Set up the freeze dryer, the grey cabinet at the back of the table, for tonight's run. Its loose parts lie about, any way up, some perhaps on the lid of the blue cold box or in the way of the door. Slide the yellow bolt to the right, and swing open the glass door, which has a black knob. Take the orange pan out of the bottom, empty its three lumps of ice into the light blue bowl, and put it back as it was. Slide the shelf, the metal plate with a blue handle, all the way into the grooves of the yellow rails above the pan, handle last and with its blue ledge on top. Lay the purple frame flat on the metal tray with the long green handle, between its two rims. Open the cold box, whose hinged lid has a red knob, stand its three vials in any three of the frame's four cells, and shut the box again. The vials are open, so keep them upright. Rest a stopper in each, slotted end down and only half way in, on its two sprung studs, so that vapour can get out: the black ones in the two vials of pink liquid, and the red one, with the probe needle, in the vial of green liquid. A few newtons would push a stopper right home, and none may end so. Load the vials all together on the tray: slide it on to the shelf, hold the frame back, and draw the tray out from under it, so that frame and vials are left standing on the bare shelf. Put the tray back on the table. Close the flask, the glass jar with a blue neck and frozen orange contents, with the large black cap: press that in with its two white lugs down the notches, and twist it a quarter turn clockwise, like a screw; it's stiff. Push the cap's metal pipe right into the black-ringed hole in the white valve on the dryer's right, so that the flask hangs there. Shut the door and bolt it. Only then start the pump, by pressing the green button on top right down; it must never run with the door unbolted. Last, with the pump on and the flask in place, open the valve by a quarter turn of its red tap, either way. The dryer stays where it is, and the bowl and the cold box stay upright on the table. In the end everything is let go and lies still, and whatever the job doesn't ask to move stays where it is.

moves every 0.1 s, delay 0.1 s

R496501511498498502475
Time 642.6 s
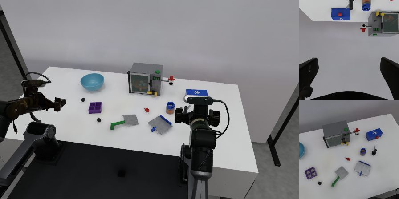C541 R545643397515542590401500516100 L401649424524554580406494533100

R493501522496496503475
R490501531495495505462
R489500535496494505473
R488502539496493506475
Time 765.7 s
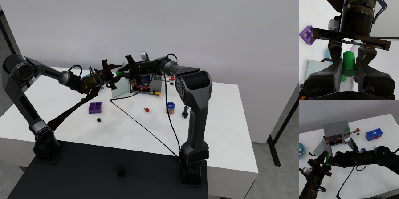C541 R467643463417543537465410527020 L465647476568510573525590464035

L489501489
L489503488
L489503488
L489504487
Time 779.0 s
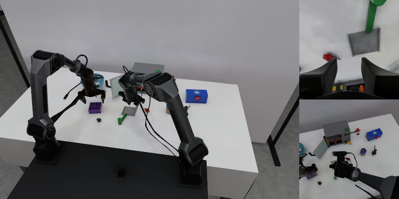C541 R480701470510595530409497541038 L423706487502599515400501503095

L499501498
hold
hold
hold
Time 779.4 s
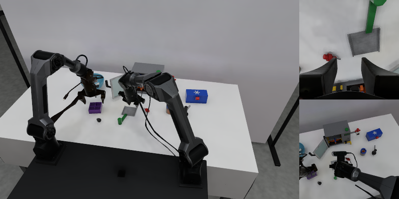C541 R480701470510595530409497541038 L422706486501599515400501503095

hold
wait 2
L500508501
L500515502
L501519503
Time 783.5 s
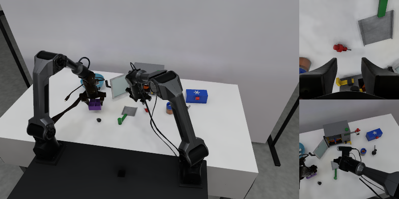C541 R493698475513595529414496551038 L426708486501599515400500505069

R536494511501509500500 L540474497503507498500
R536494512501509501500 L544476497503507498500
R528495510501507500500 L535481498502505498500
R528495511501507500500 L535485498501504498500
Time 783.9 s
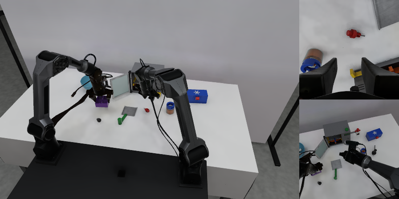C541 R504696478515595528420495559038 L438702486504598517401502514069

R530494511501508501500 L539490498501505499500
R535493513502509501500 L546493496500506499500
R527493511502507501500 L536496496500504500500
R524494510502506501500 L534503496498504501500
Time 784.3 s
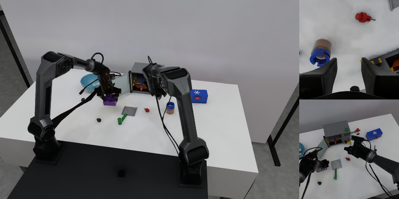C541 R514695482517595528426494566038 L450700485506598518402503520069

R523494510502506501500 L535508496497503501500
R526493512503507501500 L541513495497504501500
R520494510502505501500 L533509495498503501500
R515494509502504501500 L530509495498503501500
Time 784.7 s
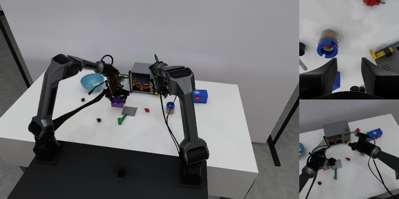C541 R522694484519594527430493571038 L461705485506599516403502525069

R512494508502503500500 L526508496
R510495508502503500500 L525508496498501501500
R509495507502503500500 L522507496
R508496506 L519505496499501500500
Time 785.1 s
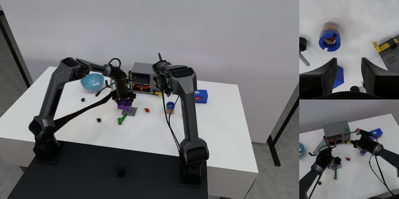C541 R525693485519594528433492573038 L468708484505599515404501527069

R506497505 L514505497
R503497504 L510505498
R501498504 L508505498
R501498503 L508504499
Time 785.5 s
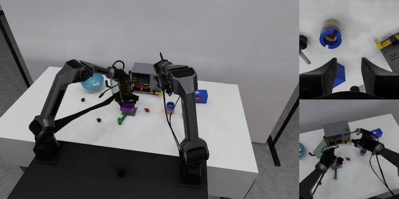C541 R526692486519594528433491574038 L470712484504599514404500527069

R501498503 L509504499
R501498503 L510504500
R501498503 L509501500
R501499502 L509498501
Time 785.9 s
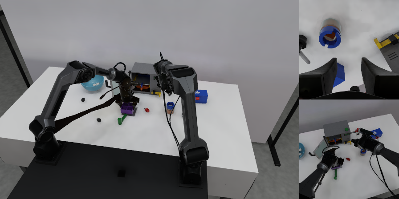C541 R526692486519594529433491574038 L471714483503599513404500527069

L508496501
L508495501
L507495501
L507495501
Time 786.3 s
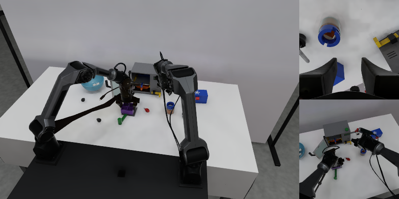C541 R526692487519594529433491574038 L472714483504599513404500527069

L506496501
L504497501
L502498501
hold
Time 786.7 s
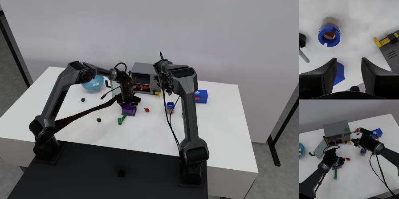C541 R526692487519594529433491574038 L473714483505599514404501527069

hold
L501500500499501498500
L501500500499501495500
L501501500499501493500
L499501500499501493500
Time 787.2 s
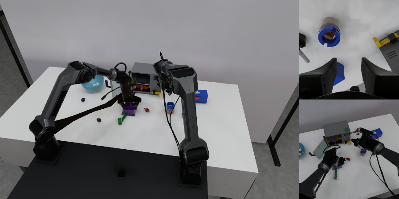C541 R526692487519594529433491574038 L475714483509599513404505528069

L497503501499500496500
L496505501
L494504501
L491504501
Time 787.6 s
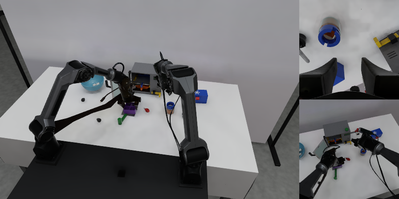C541 R526692487519594529433491574038 L475714483514598513404510528069

L491506500500500504500
L493506499500500508500
L496505499501500509500
L496505497500500509500
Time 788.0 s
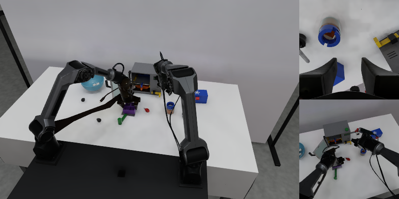C541 R526692487519594529433491574038 L474715485511598515404506527069

L496505496499501506500
L495504497499501505500
L494504498499500503500
L494504498499500503500
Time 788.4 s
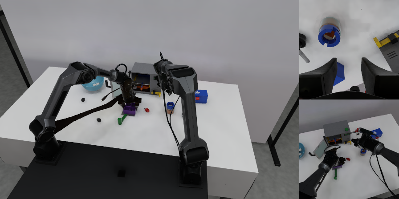C541 R526692487519594529433491574038 L475715484507599515404503527069

L494504497499500503500
L495503497499501503500
L495503498
L496503498
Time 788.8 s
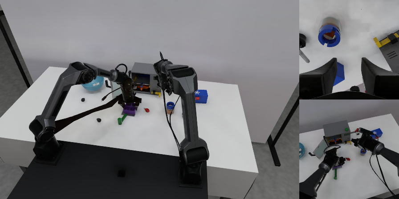C541 R526692487519594529433491574038 L474715484507599515404502527069

L497503498
L497503498
L498503499
L498502499
L498502499
L498502499
L498502499
L498502499
L498502499
L498502499
L499502499
L499502499
L499501499
L499501499
L499502499
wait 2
L499501499500500500517
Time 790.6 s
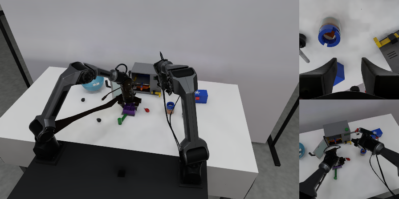C541 R526692487519594529433491574038 L474715484506599515404502528069

L499501499500500500517
L501499500500499500512
L506491505502499497500
L508489507503499496500
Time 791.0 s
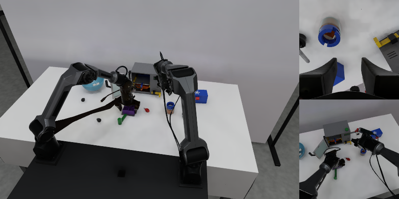C541 R526692487519594529433491574038 L472719482502599512404499529085

L508490507503499496500
L507491506502499497500
L506492505502499497500
L504495503
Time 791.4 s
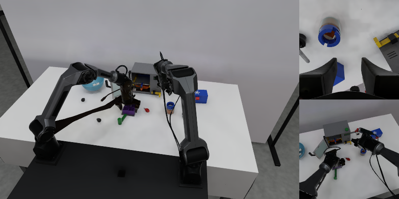C541 R526692487519594529433491574038 L473717483504599513404500528085

L502498501
hold
hold
hold
